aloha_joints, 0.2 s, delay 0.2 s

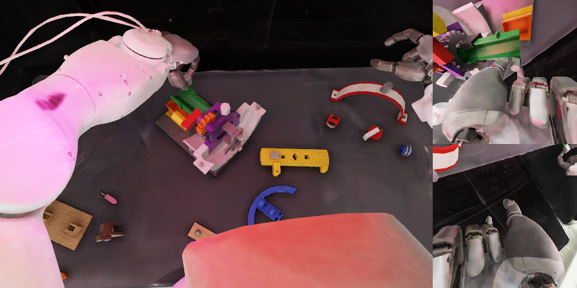R joints 86 -63 -9 80 -57 -18 -13, 620 -329 215, 52 50 -69, -75 66 -8, 52, tips -53 -64 201, -50 -127 201, -25 -78 96, -5 -81 91, 14 -87 81. L joints 111 -18 -58 62 -59 -1 7, 607 135 154, 1 -3 -100, 97 -23 2, 16, tips -43 82 193, -44 108 194, -26 76 99, -5 79 94, 13 84 84. Camera 175 75 803, 37 -1 -93, -3 -100 0
[1.938, -0.320, -1.005, 1.084, -1.021, -0.013, 0.122, 0.17, -0.043, 0.082, 0.193, -0.044, 0.108, 0.194, -0.026, 0.076, 0.099, -0.005, 0.079, 0.094, 0.013, 0.084, 0.084, 1.499, -1.096, -0.156, 1.389, -0.997, -0.316, -0.233, 0.55, -0.053, -0.064, 0.201, -0.050, -0.127, 0.201, -0.025, -0.078, 0.096, -0.005, -0.081, 0.091, 0.014, -0.087, 0.081]

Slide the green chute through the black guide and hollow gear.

[1.984, -0.325, -0.998, 1.212, -1.014, -0.036, 0.034, 0.00, -0.044, 0.081, 0.194, -0.044, 0.108, 0.195, -0.026, 0.076, 0.099, -0.005, 0.079, 0.094, 0.013, 0.084, 0.084, 1.499, -1.096, -0.156, 1.389, -0.997, -0.316, -0.233, 0.58, -0.053, -0.064, 0.201, -0.050, -0.126, 0.201, -0.025, -0.078, 0.096, -0.005, -0.081, 0.091, 0.014, -0.087, 0.081]
